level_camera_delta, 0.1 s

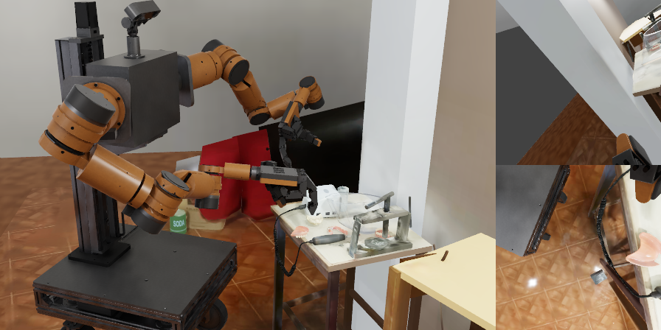R 150 782 1738, 5 100 9, -79 -2 61, 80, tips -95 -67 155, -124 -149 153, -101 -171 151, -37 -90 43, -18 -109 35. L 265 727 2232, 86 37 -34, -37 -1 -93, 151, tips -94 46 167, -183 208 115, -159 231 111, -37 91 42, -19 109 35. Camera 864, 0 34 94, 100 0 0

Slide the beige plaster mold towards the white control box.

R514490514492493501499t500500500i500500500m500500500r500500499 Li500500500m500500500r500500500l500500500
